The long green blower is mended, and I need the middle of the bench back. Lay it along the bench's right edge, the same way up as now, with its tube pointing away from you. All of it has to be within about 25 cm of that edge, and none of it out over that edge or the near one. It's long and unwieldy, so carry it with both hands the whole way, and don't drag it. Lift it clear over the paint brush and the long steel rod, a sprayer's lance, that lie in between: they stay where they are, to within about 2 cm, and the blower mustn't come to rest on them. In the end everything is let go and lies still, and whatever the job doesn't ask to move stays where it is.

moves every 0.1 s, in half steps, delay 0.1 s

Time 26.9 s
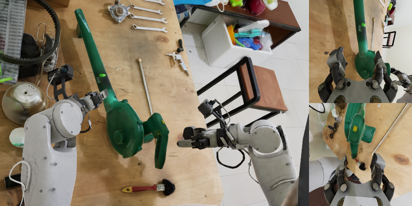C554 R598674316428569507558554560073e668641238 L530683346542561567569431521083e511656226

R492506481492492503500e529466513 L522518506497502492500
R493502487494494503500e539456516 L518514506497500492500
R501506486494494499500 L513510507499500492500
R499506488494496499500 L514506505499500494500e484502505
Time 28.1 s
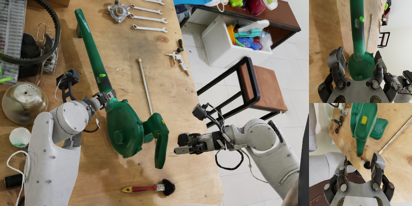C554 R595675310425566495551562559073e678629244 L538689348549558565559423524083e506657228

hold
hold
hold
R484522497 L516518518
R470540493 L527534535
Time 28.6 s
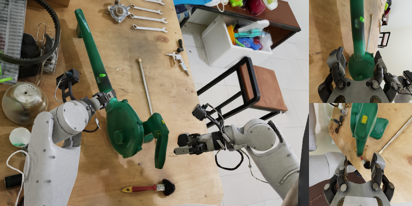C554 R595676310426567495551562559073e678629244 L538689349548558565559423524083e506656229

R475530492 L526526524
R476522494 L520518522
R476526498e493508507 L518520526e487494527
R476526494e493506507 L518520524e484494527
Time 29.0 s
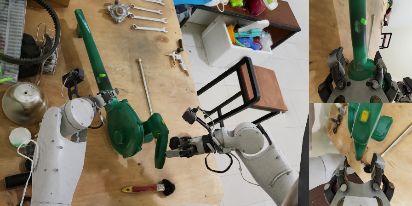C554 R589683308425566495551563559073e675633244 L543695355549558565559423524083e507655235

R484520495 L512520517
R486516499 L511516513
R490510499 L507508509
R492508499 L507504509
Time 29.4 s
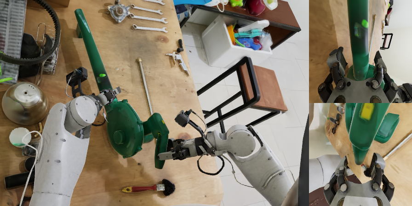C554 R586686307425566494551563559073e674634245 L544699358548558565560423524083e505654239

R492510499 L509506509
R490510497 L509508509e487496513
R490510499 L509508509e483496514
R490510499 L503510508
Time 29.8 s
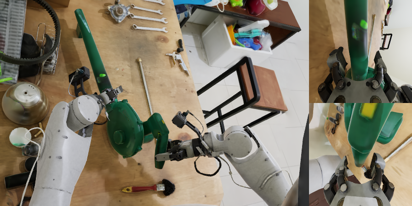C554 R585688307425566494551562559073e673635245 L546700360549558565559423524083e505653241

R492506499 L503506506
R496502500 L502502502
hold
hold
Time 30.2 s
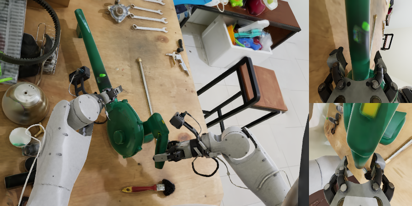C554 R584688307425566494551563559073e673636245 L546701361548558565559423524083e504652242

hold
R500500502500500500460 L502498500500500500460
R500500502500500500460 L502500500500500500460
R500502500500500500460 L500500500500500500460
R500502498500500500460 L502498500502500500460
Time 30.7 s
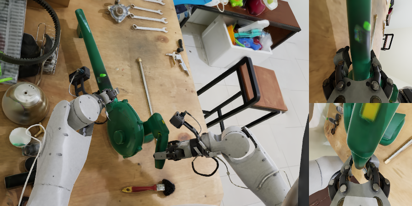C554 R584688307425566495551562559037e672636245 L546701361548559565560424525054e504653242

R500500498498500500467 L502498500502500500460
R500500498498500500467 L502498502500500500460
R500500498500500500467 L502498502
L500498500
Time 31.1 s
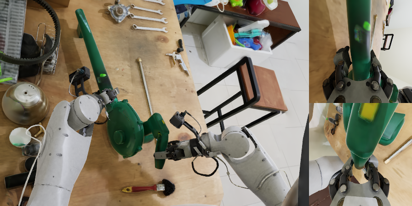C554 R584688307425566495552563559034e673636245 L546701361548559565560424525054e504653242

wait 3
R500490500 L500488500
R500480500 L500476500
R500458502 L500454504
R500442504 L499434508
R499438506 L499430510506500499490
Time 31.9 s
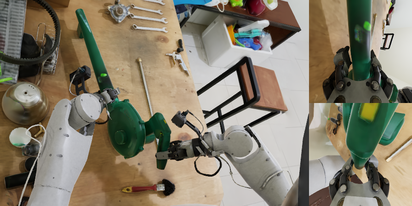C554 R584684306426567494552563558034e674635245 L546697360548560564560424526054e504653241

R499444506 L499436508506500499490
R500466504 L499460506e486500503
R500486504 L499476508e486500505
R498494504 L499488506
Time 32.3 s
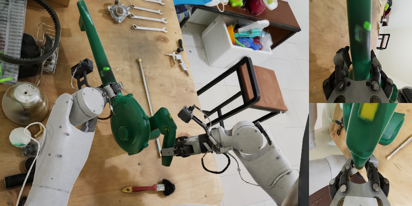C554 R584676307426567494552562558034e676632246 L547689360548559565559424526054e503653241

R498494504 L499486508
R498494504 L499486508
R498494504 L499486508
R498494504 L499488506
R498496502 L500492504
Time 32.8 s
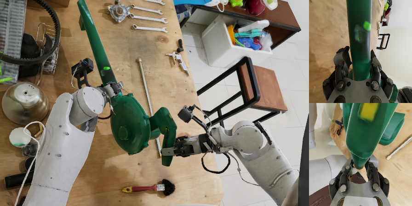C554 R584676307426567494552562559034e676632246 L546688360548559565560424525054e502653241

L500496502
hold
hold
R518488498 L520488502500502500490
R535476495500502502490 L542476502500504500490
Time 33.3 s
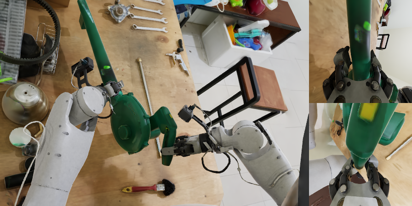C554 R584675307425566495552563558034e676631245 L547688361548558565559423524054e502653241

R553482491500504500490 L562480498500506502490
R562492486500506498490 L571490492500506502490
R556500483 L563500492
R554504483500504498490 L563504488498504500490
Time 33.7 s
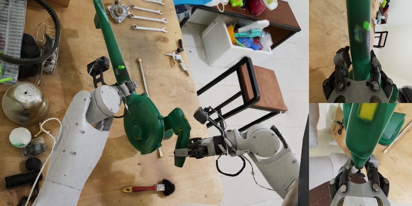C554 R594671306425566497553563557034e680625239 L559683360551558564560423522054e506652243

R560504479500506498490 L570506486498506500490e511494509
R554504479e504484452 L564508486498506500490e505494511
R552504479498506500490e504482454 L562506484498506502490
R559504475 L568506482498506502490
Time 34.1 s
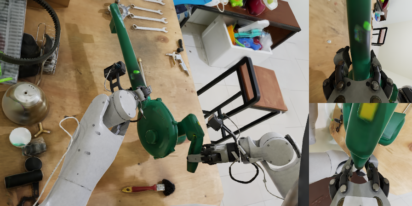C554 R605671302425566500555562556034e681623229 L571683358553558562561423519053e510650245

R558506477498506500490 L566506484
R556504477498506500490 L566508482498504502490
R559504475500506500490e502472454 L568506480498506500490e513490511
R557504475500506500490e506462460 L564504480e507490515
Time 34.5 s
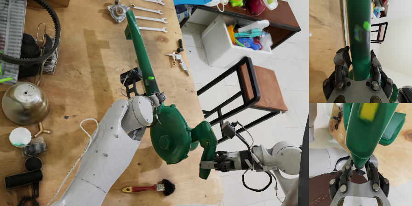C554 R616671298425566503557562554034e680621220 L585683355555558560562423517053e515649246

R557506471498506498490 L564506478500506502490
R561506469498506498490 L570506476500506502490
R559504471498506500490e501468466 L568504478
R559506473498506500490e505456472 L566506478500506502490
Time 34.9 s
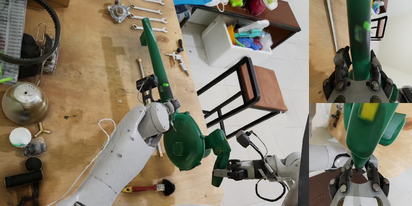C554 R627671293425566506558562552034e680617212 L598683351557558558562423515053e518647248

R561510469498506498490 L569510474498506502490e519482516
R551510475 L556508479e508486519
R525508486e505476492 L527506488e501492514
R523520488e508472501 L523518490500502500490
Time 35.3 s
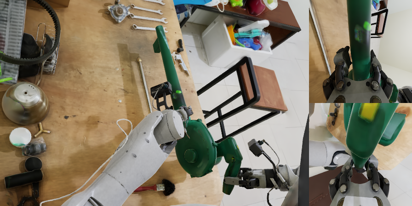C554 R637672288425566508560563550034e680611207 L610684348559558556563423514053e522644250

R517520490e506484501 L517518492e501494508
R511512491e500496500 L509514493e493496511
R517520492498502498490 L519516494500502502490
R517540492 L517536493
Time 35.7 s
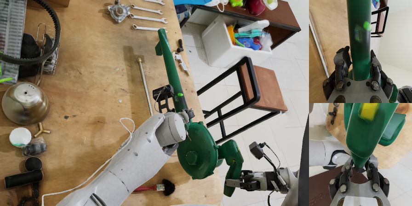C554 R639674287425566508560562550034e681609207 L613687347559558556562423513053e522643252

R511550493 L509548493
R504536496e507496513 L500538496
R504528500e507494513 L500528500e497492514
R504518498e503498508 L500516500e490492517
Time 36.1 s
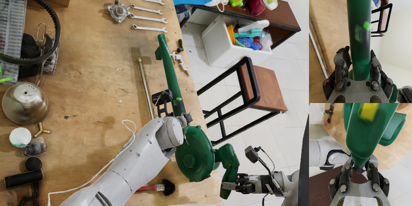C554 R641681286425566509561563549034e681609208 L614694346560558556563423513053e524641253

R502520496 L500518498
R504520498 L502516500
R504522498 L500520498
R504514498e500508504 L500512498e497494510
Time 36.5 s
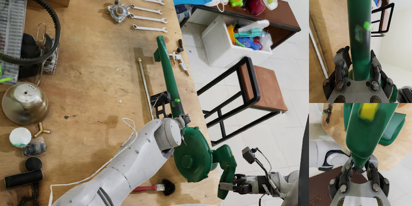C554 R640685286425566509561563549034e681610210 L614698346559558555563423513053e523640255

R504512498 L500512498
R504512498 L502512500
R504514496 L502514498
R504510498e498506502 L500508498e499494508
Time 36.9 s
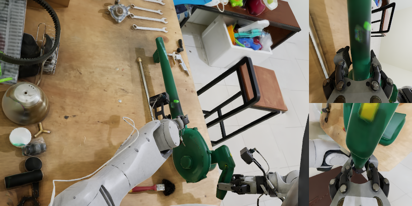C554 R641686286425566508561563549034e681611210 L614699346560558555563423513053e523639257

R502512498 L500510498
R502512498 L500512498
R504508496e498506500 L500510498e501494506
R504506498 L500508498
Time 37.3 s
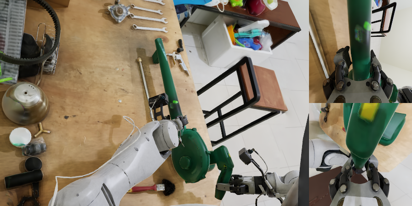C554 R641688286425566508561563549034e681612211 L614701346559558556563423513053e523638258

R502506498 L500506500
R502504498 L500504498
R502504498
R502504498
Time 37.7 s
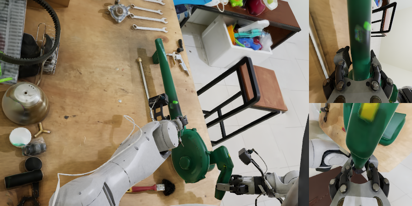C554 R641688286425566508561563549034e681612210 L614701346559558556563423513053e523637258

R504502498
R504502498
R502502498
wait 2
R502500500498500500539 L498502500498500500531
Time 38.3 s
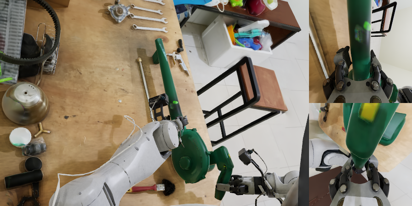C554 R641688286426566508561562549034e681613211 L614701346559558556563423513053e523637258

R502500500498500500539 L498502500498500500531
R500502500498500500533 L498502500500500500526
R500502498498500500513 L492512497498500502508
L492514497
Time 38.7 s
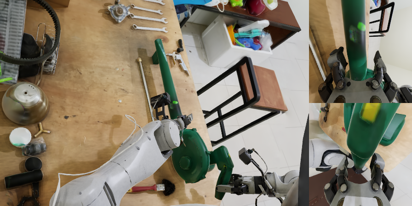C554 R641688287425566508561563549071e681612211 L615699346560557556562423512082e523637258

L492512499
L496506500
hold
hold
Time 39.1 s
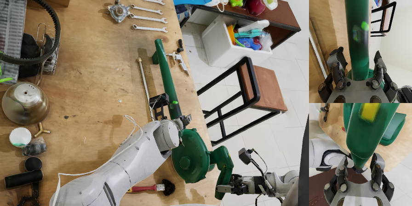C554 R641688286425566508561563549072e681612211 L615701346560558555563423513083e521639258

hold
R512490499 L487488489
R524476502 L476476478
R542458506 L463456461
R554446507 L454440450
R560444507 L451434445
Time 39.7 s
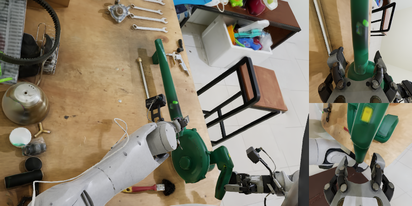C554 R646682287425566507560564548072e682609211 L608695340559559555563424514083e512644254

R560444507 L451434445
R536468503 L473460467
R514490503 L495484489
hold
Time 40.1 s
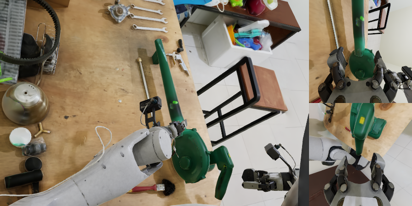C554 R655673288425566508561563548072e683604212 L600685332560558555563423513083e499649249

hold
hold
hold
hold
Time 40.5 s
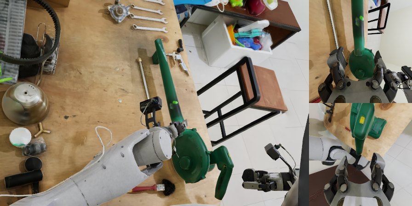C554 R655673288425566507561563548072e683604212 L600685332560558555563423513083e499649249

hold
hold
hold
hold
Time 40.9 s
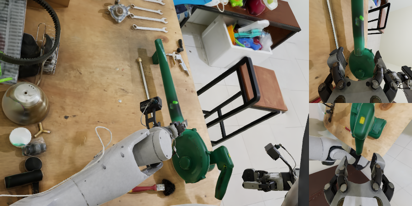C554 R655673288425566508561563548072e683604212 L600685332560558555563423513083e499649249

hold
hold
hold
hold
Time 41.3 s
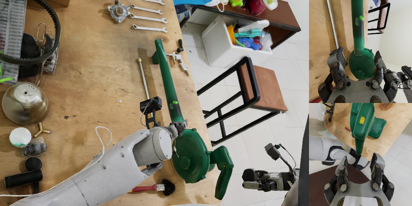C554 R655673288425566508561563548072e683604212 L600685332560558555563423513083e499649249

done
